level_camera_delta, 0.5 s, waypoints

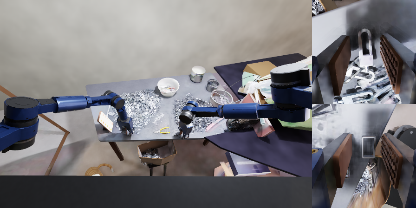R 184 863 426, 0 100 0, 40 0 -91, 29. L -189 862 442, 0 100 0, -97 0 23, 29. Base. Camera 884, 0 77 64, 100 0 0

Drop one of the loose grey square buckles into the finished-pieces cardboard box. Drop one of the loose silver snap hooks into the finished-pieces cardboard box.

R499504498500500500501 L503505497500499499499 B500500500
